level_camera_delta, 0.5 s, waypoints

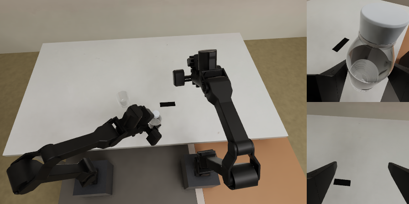R 155 593 493, -12 64 76, 99 1 15, 86. L -4 725 329, 65 58 49, 60 0 -80, 53. Camera 856, -1 86 51, 100 1 0

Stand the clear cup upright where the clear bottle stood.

R339590477500451499500 L340500450501468500492
